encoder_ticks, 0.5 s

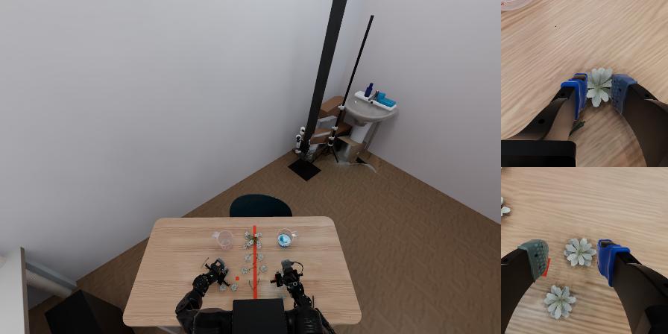R joints 1 31 -25 83 28 -9 -20, 287 -146 45, 61 13 -78, 20 -98 -1, 45. L joints -27 -32 54 40 -30 -25 -13, 319 168 11, 58 -47 -66, -62 -78 0, 22. Camera -94 13 1249, 69 0 -72, -1 -100 -2
2061,2403,1767,2992,2367,1946,1821,45,1744,1689,2659,2498,1705,1760,1897,22

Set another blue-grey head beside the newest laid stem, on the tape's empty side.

2064,2401,1768,2977,2370,1952,1833,45,1744,1689,2659,2498,1705,1760,1897,13
